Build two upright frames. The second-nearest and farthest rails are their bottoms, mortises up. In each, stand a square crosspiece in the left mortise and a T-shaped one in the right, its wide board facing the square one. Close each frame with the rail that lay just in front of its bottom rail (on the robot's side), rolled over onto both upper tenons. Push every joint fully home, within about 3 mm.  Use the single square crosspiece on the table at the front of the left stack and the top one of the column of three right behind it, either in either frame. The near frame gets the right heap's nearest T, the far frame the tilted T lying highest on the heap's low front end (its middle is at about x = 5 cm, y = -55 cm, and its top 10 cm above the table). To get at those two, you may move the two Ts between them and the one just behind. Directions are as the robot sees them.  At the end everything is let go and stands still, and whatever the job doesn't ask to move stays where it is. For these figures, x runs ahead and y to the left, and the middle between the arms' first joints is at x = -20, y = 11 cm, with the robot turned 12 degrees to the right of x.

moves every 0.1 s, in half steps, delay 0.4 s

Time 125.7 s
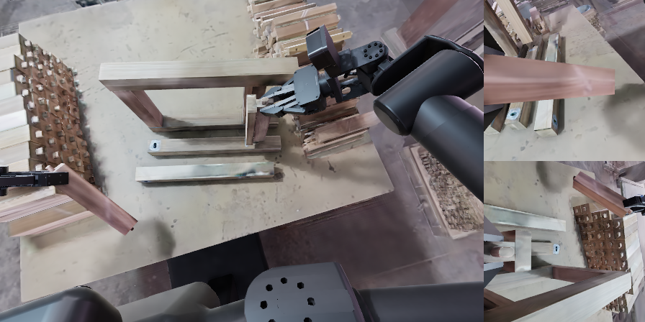C576 R511610311418557495495501600020e587561235 L402616269568571519427565520045e334556195

R496504499 L520486523512512501490
R496504499 L519488525512512501490
R496504501 L519488525514514501490
R496504501 L519488527514514501490
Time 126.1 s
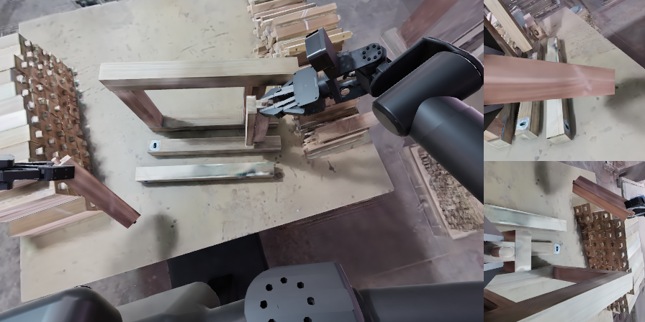C576 R511611311418557495495501600020e587561235 L406614273568570518428562532045e336553199

R496504499 L517488526514514503490
L517488526514514503490
L519488527514514501490
L519490527514516501490
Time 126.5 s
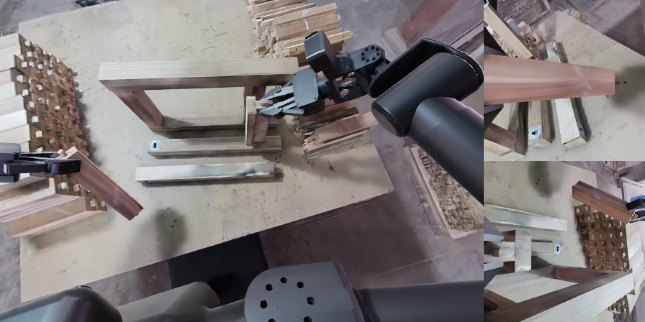C576 R510612311418557495495501600020e587561235 L410612277569570518431557545045e338551203

L519490527514516501490
L518490529514516501490
L516492528516516501490
L516494528516518501490
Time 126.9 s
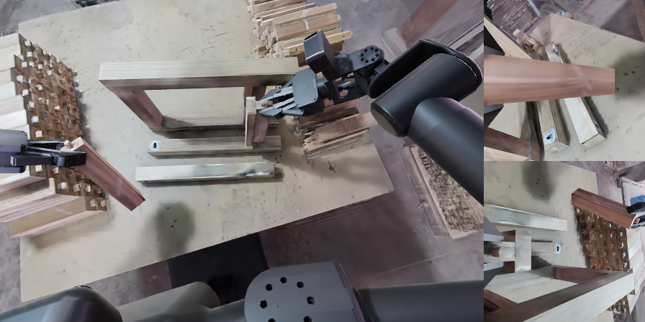C576 R510612311418556495495501600020e587561235 L413610281570570517436551557045e340550208

L517494526516520501490
L516494528516520503490
L516494530516520501490
L516496530518520502490
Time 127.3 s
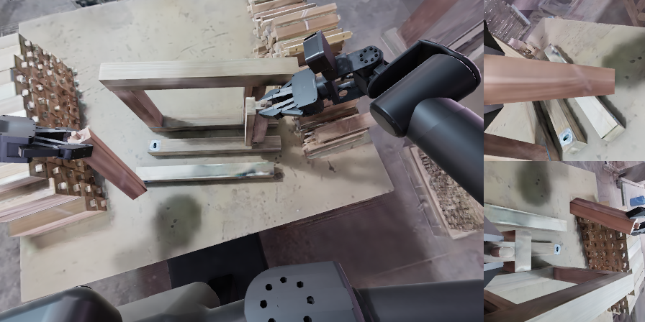C576 R510612311417556495494501600020e587561236 L416609286570569515443543570045e342549212

L514500530518520502490
L514498528516522501490
L512498529516522501490
L514498530516520501490
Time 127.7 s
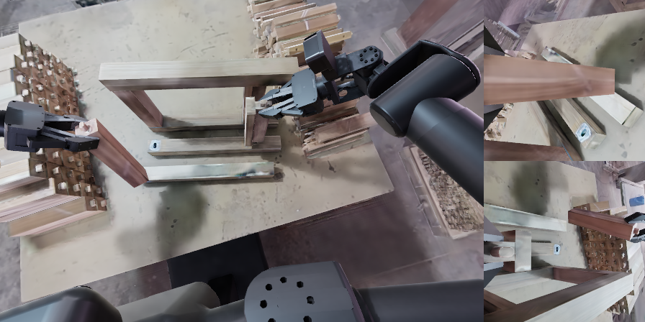C576 R510612311417556495494501600020e587561236 L419608291571569512454533582045e344548217

L512500527516520503490
L508498518510512502490
L506498518510510500490
L508498520512514501490
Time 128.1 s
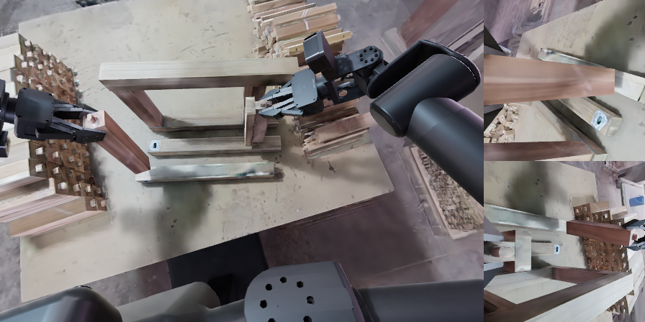C576 R510612311417556495494501600020e587561236 L422609296571570509466523591045e346549221

L508500520510514500490
L508500518510514502490
L506500518510512502490
L507498516510510500490
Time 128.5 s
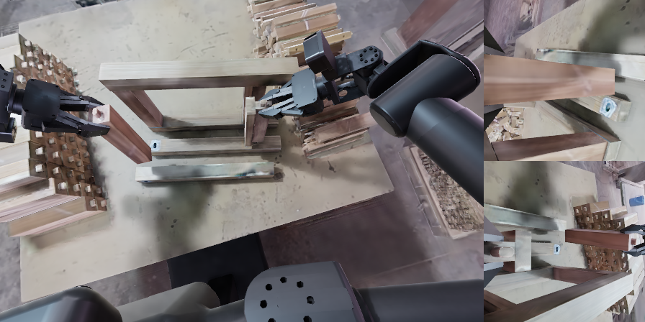C576 R510612311417556495494501600020e587561236 L424609300571570507477513596045e349549225

L505500515508510500490
L504502511506508501490
L502506511504506501490
L502506509504504501490
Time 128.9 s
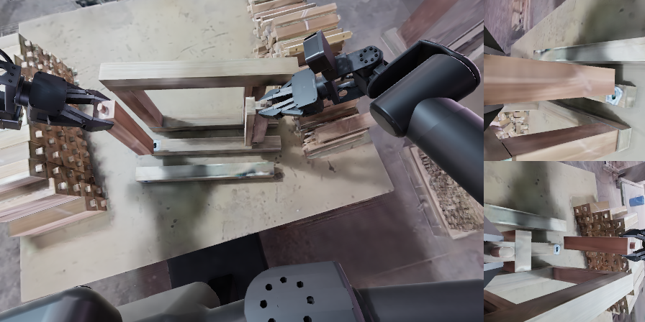C576 R510612311417556495494501600020e587561236 L426609304571571506486506599045e350550227

L500508508504504501490
L501506506
L501506506502504500490
L501504506
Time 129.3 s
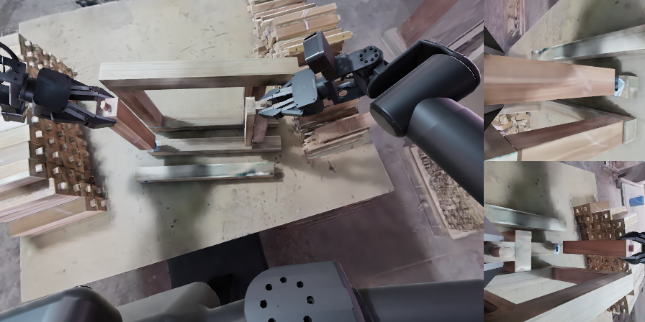C576 R510612311417556495494501600020e587561236 L426610305570571504491502600045e351550229

L499504504
L498504502
L500504502
L500506502
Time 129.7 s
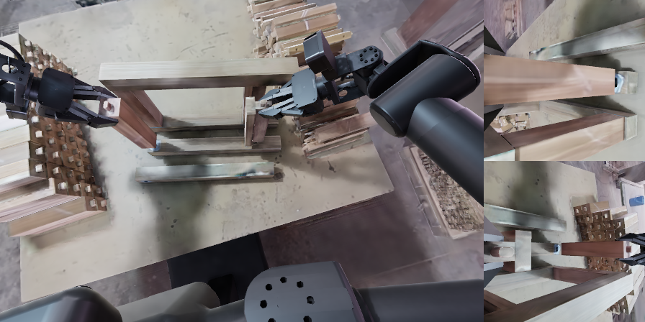C576 R510612311417556495494501600020e587561236 L427611306570571504494501600045e352551230

L500506502
L500506502
L500504502
L500506502
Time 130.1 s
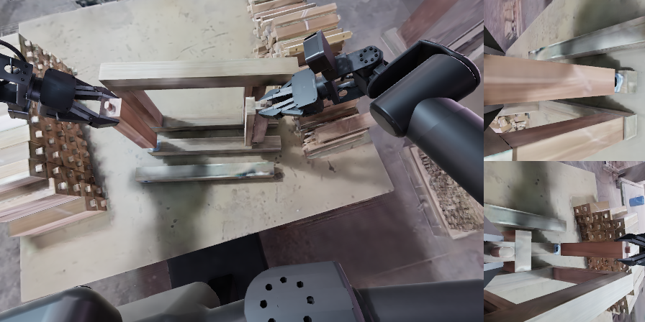C576 R510612311417556495494501600020e587561236 L427612306570571504494501600045e352552231

L500506502
L500506502
L500504502
L500504502
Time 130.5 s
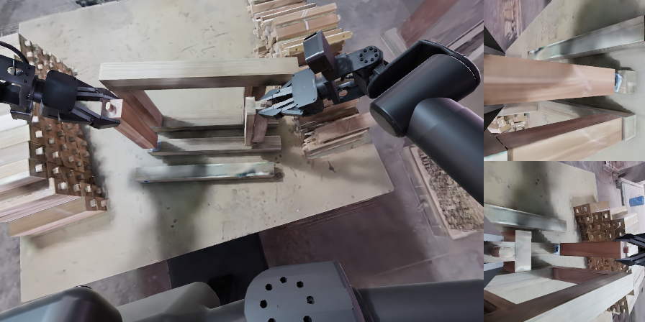C576 R510612311417556495494501600020e587561236 L427613306570571504494501600045e352552231

hold
hold
hold
hold
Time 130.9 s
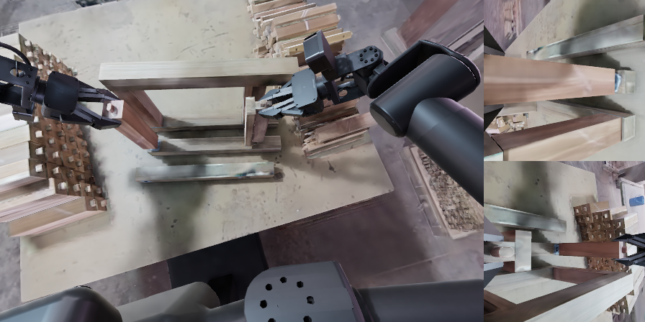C576 R510612311417556495494501600020e587561236 L427614306570571504494501600045e352552231

hold
hold
hold
hold
R500502502 L500502500
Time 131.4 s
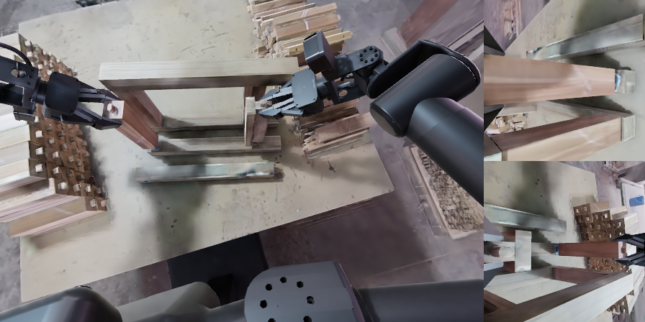C576 R510612311417556495494501600020e587561236 L427614307570571504494500600045e352552231

R500504502 L500504500
R500506502 L502504498
R502506502 L502504498
R502506500 L502504498
R500508500 L503506497
R500508500 L502506498
R500508500 L502506498
R502508500 L500506498
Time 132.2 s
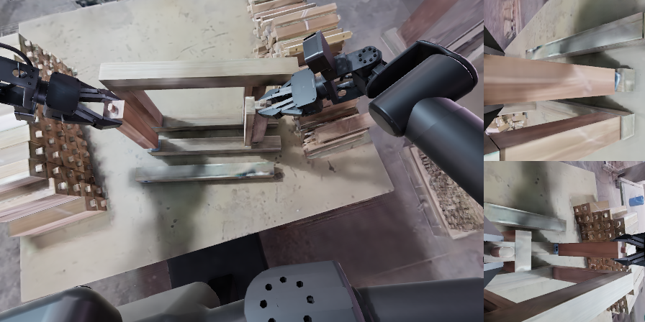C576 R510613312417556495494501600020e587562236 L427615307570571504494500600045e352553231

R502508500 L500506498
R502508500 L500506498
R500506500
R500504498
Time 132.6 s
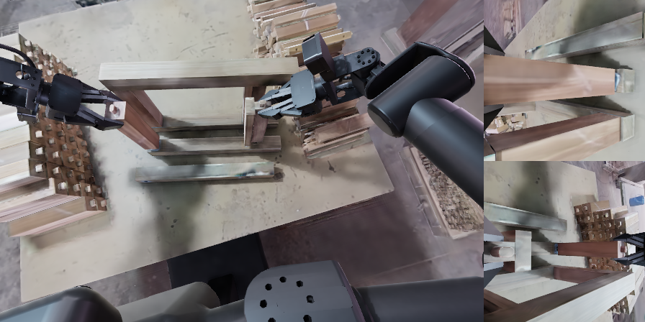C576 R510614312417556495494501600020e587562236 L427616307570571504494500600045e352553231

hold
hold
hold
hold
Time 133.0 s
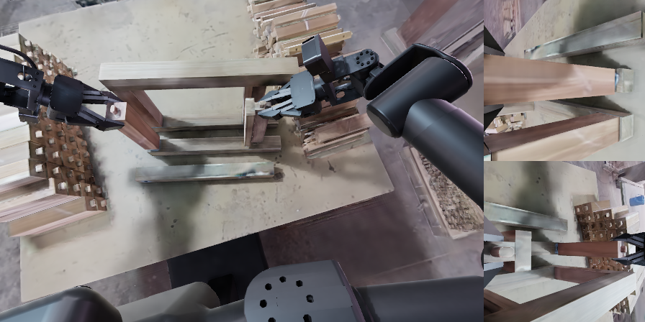C576 R510615312417556495494501600020e587563237 L427616307570571504494500600045e352553231

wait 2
R500502500
R502504500 L500502500
R500504500 L500504500
R500504502 L500504500
R500506502 L500504500
R500506502 L500504500
R500506500 L500506500
R500506500 L502506500
R500504502 L500504500
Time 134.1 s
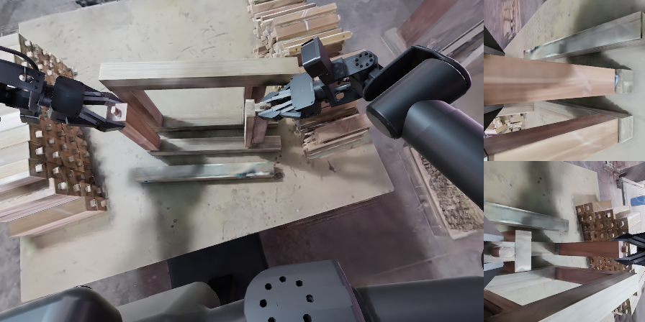C576 R510616311417556495494501600020e587563237 L427617306570571504494500600045e352554231

R500504502 L500504500
R500506502 L500504500
R500506502 L500504500
R500506500 L502504500
